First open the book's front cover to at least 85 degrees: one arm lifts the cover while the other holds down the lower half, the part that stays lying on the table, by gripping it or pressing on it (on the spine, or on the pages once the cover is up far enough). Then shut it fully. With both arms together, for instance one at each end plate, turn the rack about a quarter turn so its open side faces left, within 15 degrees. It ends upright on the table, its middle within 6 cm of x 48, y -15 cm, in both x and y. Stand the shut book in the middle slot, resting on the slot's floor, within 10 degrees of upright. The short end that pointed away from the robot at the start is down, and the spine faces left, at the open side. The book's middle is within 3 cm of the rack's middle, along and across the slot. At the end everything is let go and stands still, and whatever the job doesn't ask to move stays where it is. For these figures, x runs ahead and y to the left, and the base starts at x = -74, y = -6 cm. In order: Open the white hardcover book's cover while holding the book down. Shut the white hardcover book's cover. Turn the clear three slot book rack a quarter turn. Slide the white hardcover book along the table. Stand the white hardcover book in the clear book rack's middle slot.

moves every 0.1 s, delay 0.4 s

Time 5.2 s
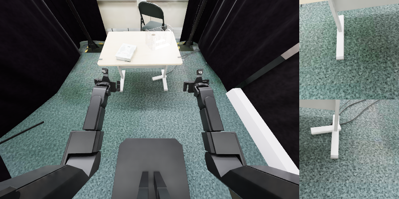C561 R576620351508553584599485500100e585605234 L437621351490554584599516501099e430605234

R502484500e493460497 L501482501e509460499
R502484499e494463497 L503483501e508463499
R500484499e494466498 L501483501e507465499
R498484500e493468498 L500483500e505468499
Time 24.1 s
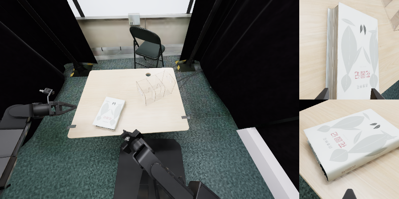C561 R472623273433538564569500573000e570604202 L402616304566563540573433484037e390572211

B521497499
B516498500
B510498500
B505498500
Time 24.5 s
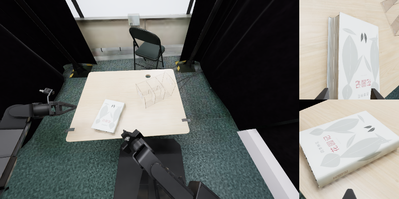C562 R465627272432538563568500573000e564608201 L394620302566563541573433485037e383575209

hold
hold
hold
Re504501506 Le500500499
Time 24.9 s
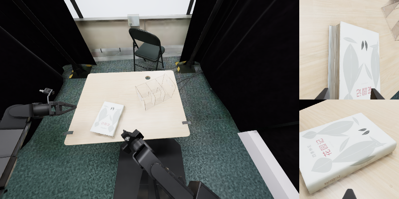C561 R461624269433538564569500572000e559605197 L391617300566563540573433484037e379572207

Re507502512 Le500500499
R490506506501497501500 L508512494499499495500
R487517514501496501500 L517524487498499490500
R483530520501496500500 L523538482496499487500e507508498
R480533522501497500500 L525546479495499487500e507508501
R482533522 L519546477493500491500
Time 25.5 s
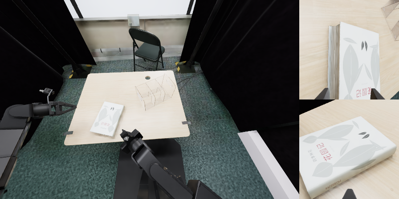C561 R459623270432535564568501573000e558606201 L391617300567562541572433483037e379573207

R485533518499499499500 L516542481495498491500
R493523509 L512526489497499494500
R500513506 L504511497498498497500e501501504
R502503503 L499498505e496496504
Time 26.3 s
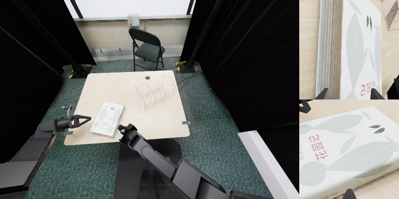C561 R449639279427534559563500578000e552609215 L403638290578549538557418489037e385579207

R500499502 L500498503
L500498502
hold
hold
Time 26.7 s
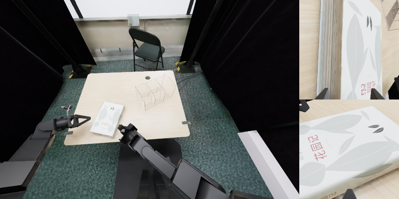C561 R450639279427534559563500578000e552609215 L403638290578549538557418489037e384579208

hold
R498508500 L501507500
R496518501 L503515501499501500500
R494523500 L504519500
R493523500 L508519497
R492515500 L513513494e503502499
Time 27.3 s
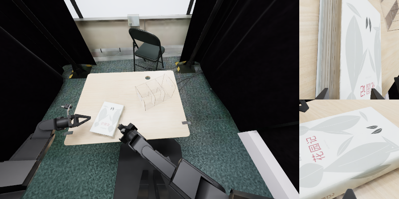C561 R450639280427533560563500577000e551609215 L403637291578549538557418488037e384579208

R492510502 L515507494e501500496
R492503502e495500512 L515503491
R494501502e497500513 L513501491
R493500498 L512504488
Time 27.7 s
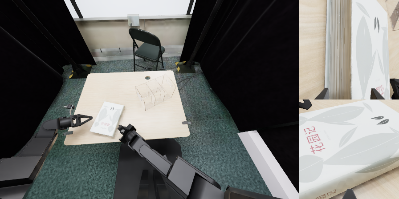C561 R447646280427533560563500578000e548609218 L404642292578549538557419488037e385580211

R498503496 L508504488
R498503495 L509504490
R496500497 L510505489
R496500497e500499508 L512505489
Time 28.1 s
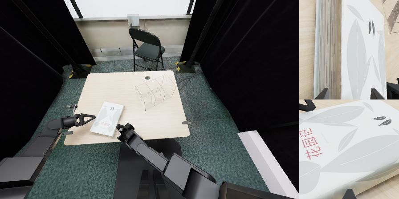C561 R444647282428533561564500577000e546609221 L408641293578548539557419487037e385581211

R496500497e501499509 L512505488
R497500497 L508505490
R499500497 L507505490
R500501497 L507505490
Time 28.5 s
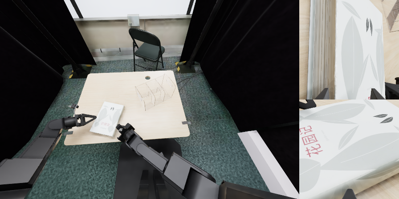C561 R444648282428534561565501576000e546609222 L410641292578549538557419487037e385580209

R500500497 L507505490
R499500497 L507505490
R499499498 L506505491
L506505492
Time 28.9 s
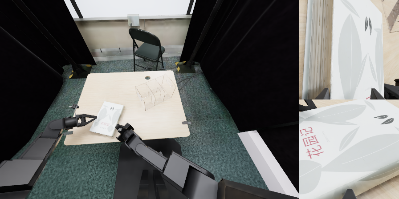C561 R443647282428533561565500576000e546609224 L410641292578549539557419488037e386581209

L506504493
L506504493
L506504494
L506504494
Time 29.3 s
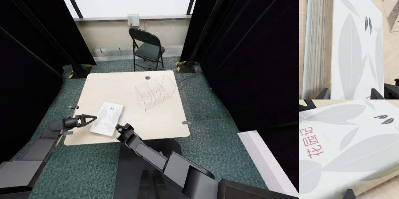C561 R443648282428533561564500577000e546609224 L410641291578549539557419488037e386581208

L506504494
L506504495
L506504495
L506504495
L506504495
L506504495
L506504495
L506504495
L505499495499501501500
L504493495500501502500
L505486495501502503500
L505480497501503505495
L509471499503503507495
R499500501e500499507 L511465499504503508500
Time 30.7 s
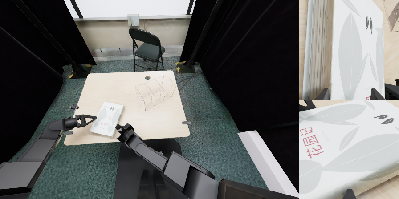C561 R443648282427533560564500577000e546609224 L410641291577550540558419489037e386580206

Re501499509 L516462499505504507500
L519463499505504507500
L522464499504504507500
L525464498504504508500
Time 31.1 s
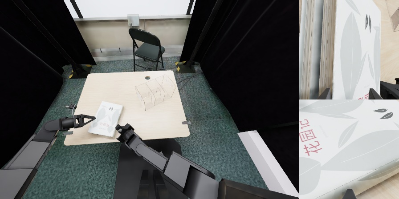C561 R443648281427533560564500577000e546609224 L410635289572557540565424491034e384577201

R499500502 L528466497505504507500
R498500502 L531468496505504506500
R498500502 L532473496504504507500
R497500502e499499510 L534474495504504506500
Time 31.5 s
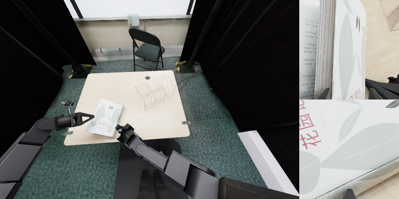C561 R443648281427533560564500577000e547609226 L415625288565564541573433490034e382572194

R497501502e498499511 L536477494504503505500
R497501502 L537481493503503506500
L538487491502503505500
R499501501 L539490491502503505500
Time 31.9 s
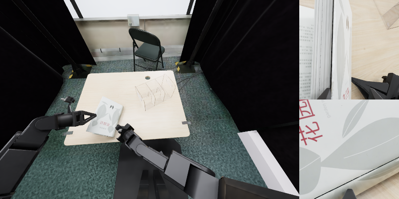C561 R443648281427533560564500577000e547609226 L422615287556571542581443487034e382570191

R499501501 L534494492501503504500
R499501501 L529497494500503502500
R499501502e499499508 L519501497499501503500
R499501502e499499509 L515502499499500503500
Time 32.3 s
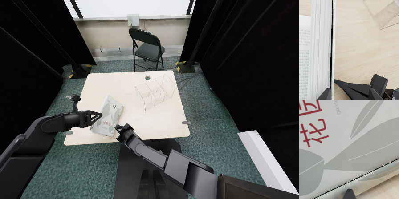C561 R443648281427533560564500577000e547608228 L436608285547575546588456483033e386573190

R498501503 L508502501
R498501503 L502502503
R499501503 L496503504
R500501503 L495503504e501502502
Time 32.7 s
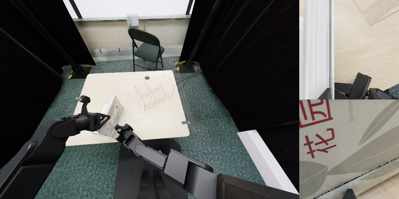C561 R442648281427533560564501577000e546608229 L444607282545577546589460480033e388576190

R501501502 L495503505
R501501503 L494503506
R501501502 L494503506
R501501502 L494503505
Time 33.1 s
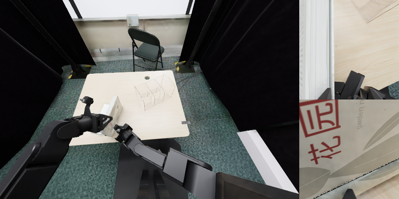C561 R441648281427533560563500577000e546608230 L446607281545577545589460480033e390578190

L494503505
L494503504
R500497501 L494503504
R500497500 L495503504
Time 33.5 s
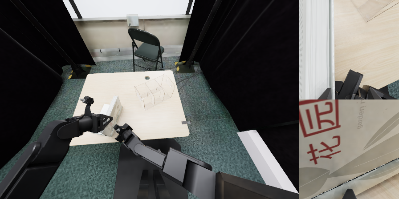C561 R441648282427533560563500577000e546608231 L447607281545577544589459480032e390578190

R500497500 L495503504
L495503504
L494503505
L494503505
L494503504
L494503504
L495503504
L495503504
L500492504
L504480505500497501500
R503497500 L496477506502499500523
R506495499 L490476507505502498523
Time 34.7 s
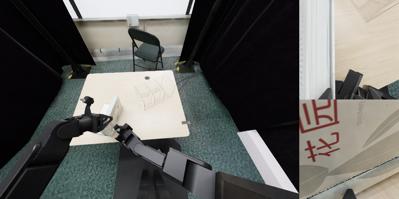C561 R441648282427534560564500577000e545608231 L447607281545577544589459480032e390579190

R510493498 L477488507504500501521
R515497496 L478498505502500502510
R518501494 L487516499499500501505
R517502492 L494526497
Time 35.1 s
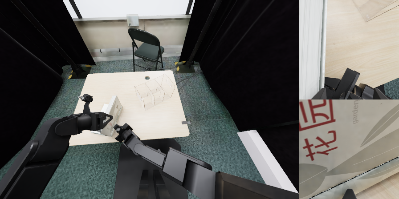C561 R441646282427533560564500577000e547608231 L445603282545578544589458484053e390579192

R511502493e511500499 L497535495e509504490
R506503495e506499502 L500540495498500499500e512506491
R502503496 L498529495497499496500
R502502501 L491515495496500496500
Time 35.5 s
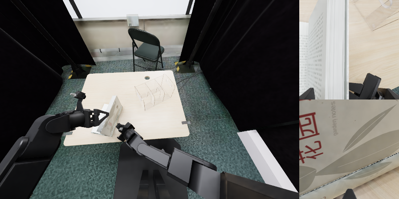C561 R445644282427532561564500577000e551608230 L440604285544577547590459482062e388577191

R503503502 L482505499498500493491
R503503502 L469504503499500493491
R503503502 L458512504497499494489
R502503501 L456517504496498493495
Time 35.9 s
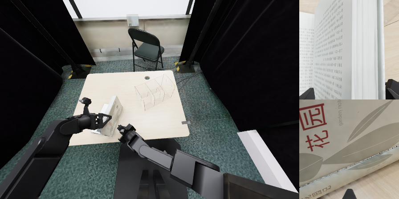C561 R447644280427533560563501577000e553608230 L439616285547576545588456483062e390578189

R502503500 L459522504496498492500
R501501500 L461523506497498491500
L466526508498498490500
L471528510498499491500
